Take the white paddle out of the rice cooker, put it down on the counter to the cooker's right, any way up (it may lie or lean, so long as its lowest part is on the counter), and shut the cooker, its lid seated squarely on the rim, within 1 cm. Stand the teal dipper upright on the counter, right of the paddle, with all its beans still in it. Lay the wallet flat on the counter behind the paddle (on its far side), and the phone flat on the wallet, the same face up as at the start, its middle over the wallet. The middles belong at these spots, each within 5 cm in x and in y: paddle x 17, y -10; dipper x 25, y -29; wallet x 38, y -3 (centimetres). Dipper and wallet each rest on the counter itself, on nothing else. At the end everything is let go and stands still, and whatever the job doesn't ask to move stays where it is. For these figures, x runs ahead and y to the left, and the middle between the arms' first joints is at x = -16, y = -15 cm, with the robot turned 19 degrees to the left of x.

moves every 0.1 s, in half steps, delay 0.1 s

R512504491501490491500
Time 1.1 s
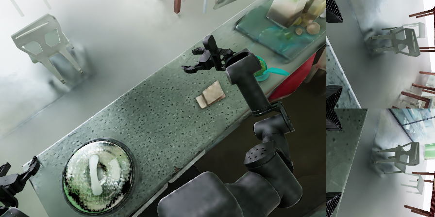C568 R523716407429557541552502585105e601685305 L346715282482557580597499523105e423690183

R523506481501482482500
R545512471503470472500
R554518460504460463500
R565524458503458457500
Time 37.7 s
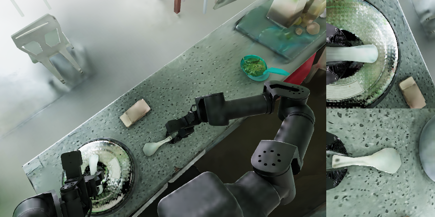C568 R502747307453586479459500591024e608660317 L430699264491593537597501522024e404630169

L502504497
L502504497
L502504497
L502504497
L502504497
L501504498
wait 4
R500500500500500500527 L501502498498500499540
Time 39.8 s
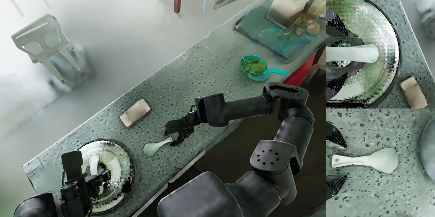C568 R502747307453586479459501591049e609660316 L430699263492593535597500523065e405630169

R529432536502504497500 L501436482
R554432561504508493500 L503424476
R578444584506512490500 L503418476
R586456589507512488500 L503420479
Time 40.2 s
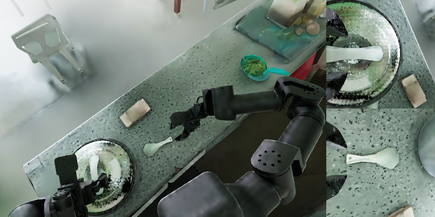C568 R510735314456588480462502592049e615652314 L432688258492594534597500523065e406629166

R593462594507512488500 L502436485
R592462595507512488500 L499452490
R594464596506514487500 L499476495
R592462595506514487500 L497488501
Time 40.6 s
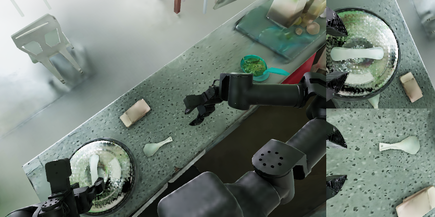C568 R529728331463592486469502595049e623641309 L433677254492593535597500522065e407628164

R595462595507514488500 L497496501
R595462595507514488500 L499496502
R599466592506514487500 L499496502
R599466588506514487500 L499496502
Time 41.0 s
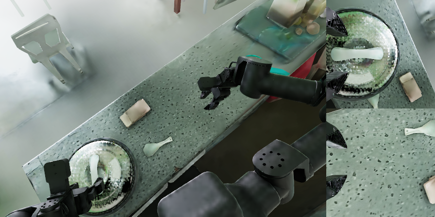C568 R548721348471595492477501597049e628634304 L433677254492593535597500522065e407628163

R602466583506514487500 L499496502
R603468581507514485500 L499496502
R608470577507514485500
R608474572507516485500e502478492
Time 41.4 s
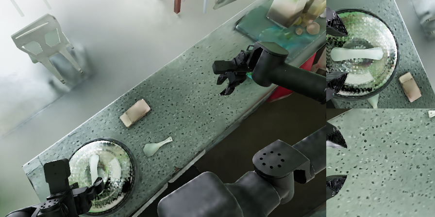C568 R568715364480598497486500599049e630631301 L433676254492593536597500522065e407628163

R615476569507516485500
R618478564505516484500
R621480559506516483500 Le503490495
R619480555506516483500 Le503488495
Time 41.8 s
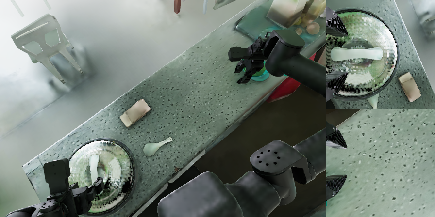C568 R590710378491600503496497600049e630628300 L433676254492593536597500522065e407628163

R621482552506516483506
R622484550505518484506
R621488543505518484507
R622490541506516483500
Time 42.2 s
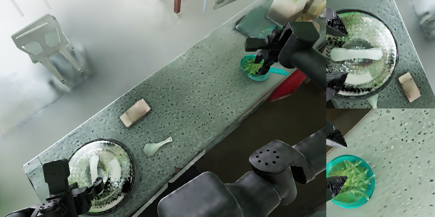C568 R615707388504600507506493600054e629629301 L432676254491593536597500523065e407626163

R617492535506516483500
R611494529505516484500
R584496520504512489500
R557496514502508492500
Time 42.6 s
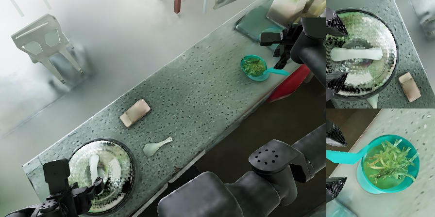C568 R637705395517598510515488598057e628631303 L432676254491593536597500523065e407626163

R528498508
R508500502
hold
hold
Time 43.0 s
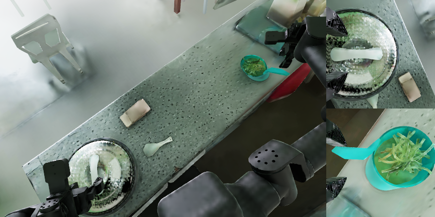C568 R643705396520597510517486598057e627633304 L432676254491593536597500523065e407626163

hold
R499518495500504500500
R499536490502508501500
R500560484500508500500
R504572481498508499500
R503566488
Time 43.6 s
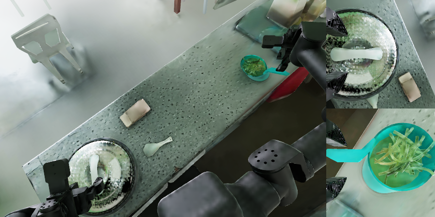C568 R642713395520598510522485596057e627633304 L432676254491593536597500523065e407626163

R500554493
R501540498
R502534497
R503520499500500500460
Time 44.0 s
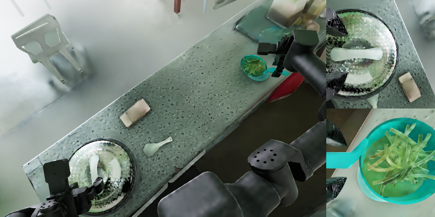C568 R642723393520598509523486596057e627636305 L432676254491593536597500523065e407626163

R503508499500500500460
R503500499500500500460
R501500498500500500469
R500500500500500500470
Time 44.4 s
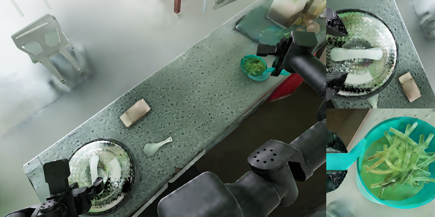C568 R642724393520598509523486596031e626637306 L432676254491593536597500523065e407626163

R500500500500500500470
R501500498500500500470
R503480499
R501460498
R502444504
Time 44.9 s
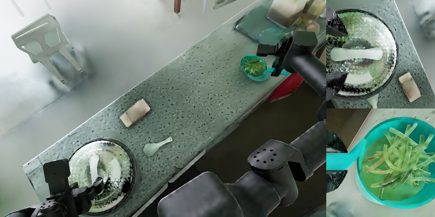C568 R642723392520598508523488597031e627636305 L432676254491593536597500523065e407626163

R504440509
R502462508
R501482505
R501492503
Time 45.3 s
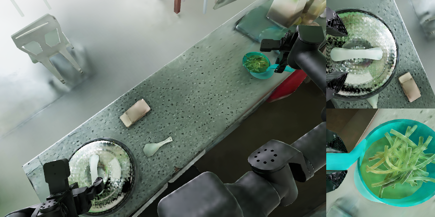C568 R642716393520598508523487597031e627634304 L432676254491593536597500523065e407626163

R502492504
R504492505
R504492505
R502492504
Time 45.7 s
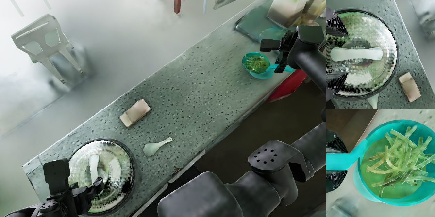C568 R642715393520598508523487597031e627634304 L432676254491593536597500523065e407626163

R501494505
R501494505
R502494504
R502492504
R502492504
R502492504
R502492504
R502492504
R502492504
R502492504
R502494504
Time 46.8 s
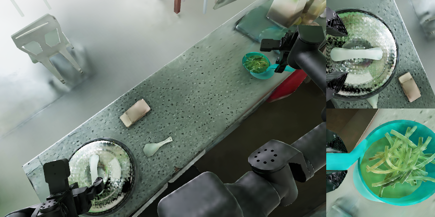C568 R642715393520598508523487597031e628633304 L432676254491593536597500523065e407626163

R501498503
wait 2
R482498491502492501490
R461496479502484501490
R438496463500476500490
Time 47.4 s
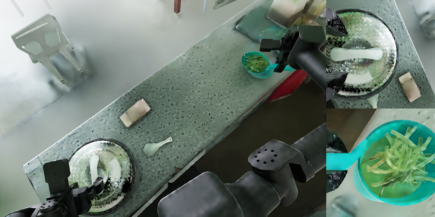C568 R639714392519598511520486597031e629631302 L432676254491593536597500523065e407626163

R423498453501470498490
R414498448501466498490
R414498448500466500490
R414498448500468500490
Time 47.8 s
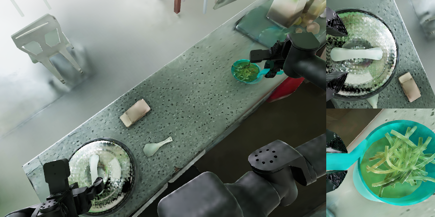C568 R624713384516597516499484599031e632622296 L432676254492593536597500523065e407626163

R413498450502468501490
R413498450502466501490
R413498450502466501490
R411498451502466501490
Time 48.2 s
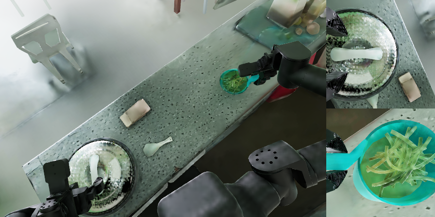C568 R607713374512597520477483596031e633617291 L432676254492593536597500523065e407626163

R411500451502466501490
R411498453502466501490
R411498453502468501490e495484501
R410500452502468501490e492486505
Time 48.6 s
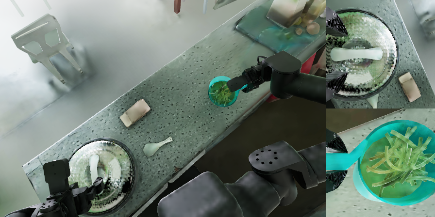C568 R590713365506597523456482588031e633615289 L432676254492593536597500523065e407626163

R412504449502466501490
R412506449502466501490
R410508448502466501490
R410510448502466501490
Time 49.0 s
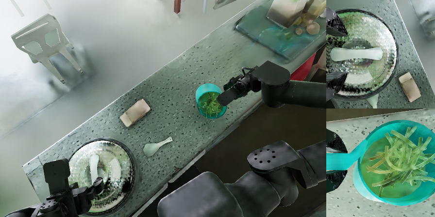C568 R572713356500596526437480575031e632614291 L432676254492593536597500523065e407626163

R410510448500466500490
R410512448500466500490
R407512449501466503490
R420524451499472502490
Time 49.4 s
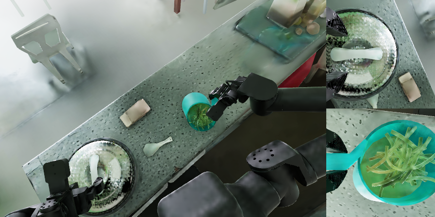C568 R555714346494596527421479558031e630620297 L432676254492593536597500523065e407626163

R430536458499476502490
R458542472499486502490
R484540483497494501490
R499532495
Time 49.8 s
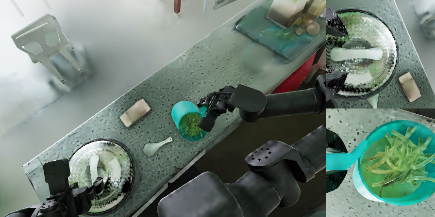C568 R544720340489596527414478546031e628629303 L432676254492593536597500523065e407626163

R500526496
R498516496
R501514494
R502510489
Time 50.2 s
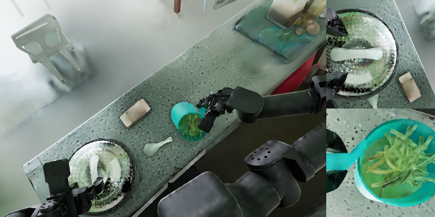C568 R544723341489596527414477546031e627632304 L432676254492593536597500523065e407626163

R502510489
R502510489
R502510489
R502510489
R502510489
R502508489
R502508489
R502508489498500499530
R502508489498500499530
R502508489496498500527
R502502497498500499512
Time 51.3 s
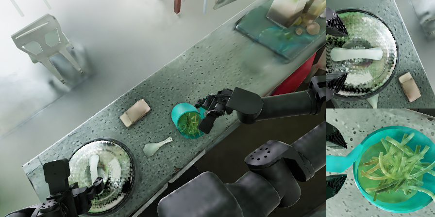C568 R544724340489596526414478546052e627632304 L432676254492593536597500523065e407626163

hold
hold
hold
hold
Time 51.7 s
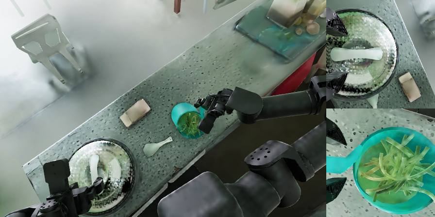C568 R544724340490596526414478546060e627631304 L432676254492593536597500523065e407626163

R498474499
R498448499
R498414508502498501507
R498396508502498501507
R497408512505500503509
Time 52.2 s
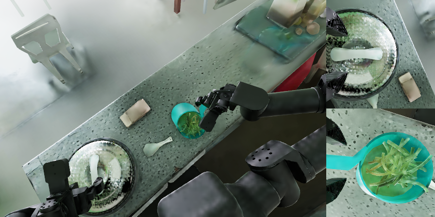C568 R544713339490597524414480546063e629626302 L432676254492593536597500523065e407626163

R497430510505500503506
R500464504
R500486504
hold
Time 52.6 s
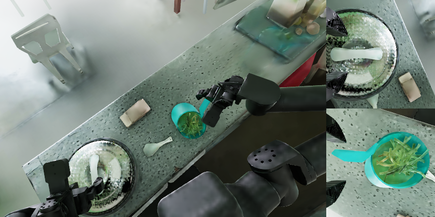C568 R544702340489596526414478546070e630621298 L432676254492593536597500523065e407626163

hold
hold
hold
hold
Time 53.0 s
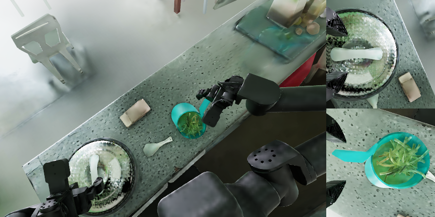C568 R544702340489596526414478546070e630621298 L432676254492593536597500523065e407626163

hold
hold
hold
hold
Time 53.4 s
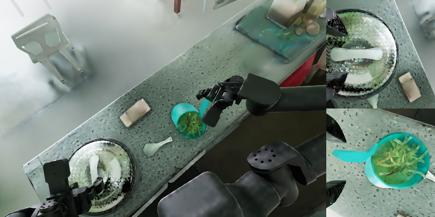C568 R544702340489596526414478546070e630621298 L432676254492593536597500523065e407626163

hold
hold
hold
hold
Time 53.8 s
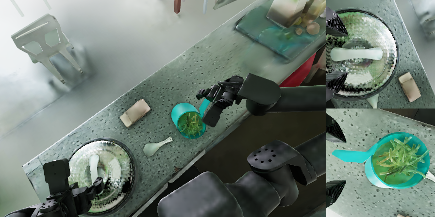C568 R544702340489596526414478546070e630621298 L432676254492593536597500523065e407626163

done
